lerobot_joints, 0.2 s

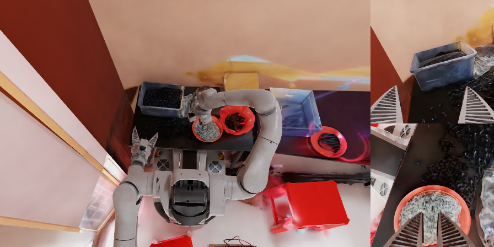R joints 31 -23 -130 -107 48 -39 45, 463 -70 106, 2 -1 -100, 92 38 2, 25. L joints 156 0 -7 -167 14 26 -11, 362 256 202, 93 0 -38, -11 -95 -28, 119. Camera -185 7 1383, 46 2 -89, 5 -100 0
{"right_j1.pos": 31.5, "right_j2.pos": -22.6, "right_j3.pos": -130.3, "right_j4.pos": -106.9, "right_j5.pos": 48.5, "right_j6.pos": -38.7, "right_j7.pos": 44.6, "right_grip.pos": 21, "left_j1.pos": 155.9, "left_j2.pos": 0.2, "left_j3.pos": -6.5, "left_j4.pos": -167.0, "left_j5.pos": 14.0, "left_j6.pos": 25.8, "left_j7.pos": -10.6, "left_grip.pos": 99}

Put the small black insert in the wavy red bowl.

{"right_j1.pos": 20.9, "right_j2.pos": -10.9, "right_j3.pos": -124.7, "right_j4.pos": -106.7, "right_j5.pos": 52.9, "right_j6.pos": -47.0, "right_j7.pos": 34.9, "right_grip.pos": 22, "left_j1.pos": 155.9, "left_j2.pos": 0.2, "left_j3.pos": -6.5, "left_j4.pos": -167.0, "left_j5.pos": 14.0, "left_j6.pos": 25.8, "left_j7.pos": -10.6, "left_grip.pos": 99}
